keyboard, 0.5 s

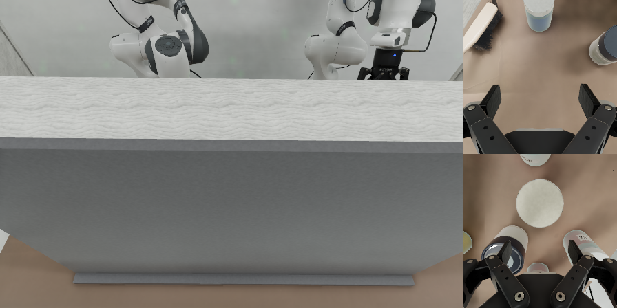R -152 730 642, 0 100 0, -32 0 95, 87. L 483 606 680, 0 88 -47, -100 0 1, 88. Camera 879, 1 80 60, 100 -1 0

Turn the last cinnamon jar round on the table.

R> a20 f47 s7 L> w1
